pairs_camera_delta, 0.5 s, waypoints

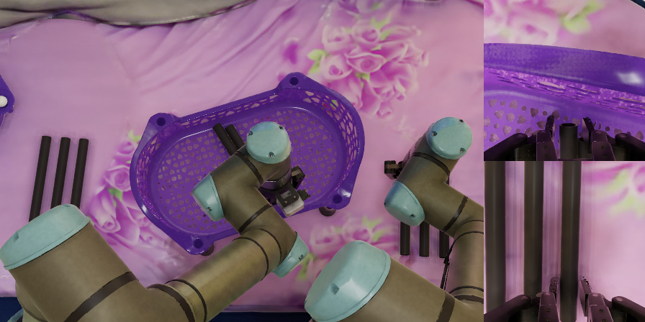R 361 38 1448, -1 25 97, -100 -7 1, 28. L 73 86 1433, 9 39 92, -85 50 -13, 34. Camera 1433, 0 -25 -97

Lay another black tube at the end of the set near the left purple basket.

R: position x=+0 y=-1 z=-4 rotation rx=+0.0 ry=+0.0 rz=-0.2 grip=+1 | L: position x=-1 y=-4 z=-4 rotation rx=+0.0 ry=+0.1 rz=+0.4 grip=-34
